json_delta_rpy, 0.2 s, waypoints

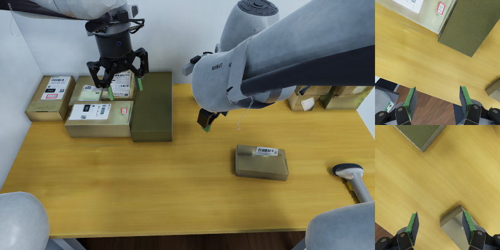R 374 -100 176, 14 11 -98, 71 -71 2, 71. L 411 134 251, -12 -3 -99, 46 -89 -2, 71. Camera -104 -6 716, 65 -3 -76, -3 -100 1

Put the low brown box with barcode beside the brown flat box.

{"right": {"position": {"x": -22.2, "y": -35.8, "z": 0.9}, "rotation": {"roll": 1.4, "pitch": -0.3, "yaw": 5.9}, "grip": 0.75}, "left": {"position": {"x": -7.8, "y": -37.5, "z": -20.4}, "rotation": {"roll": -0.9, "pitch": 0.5, "yaw": 7.3}, "grip": 0.75}}
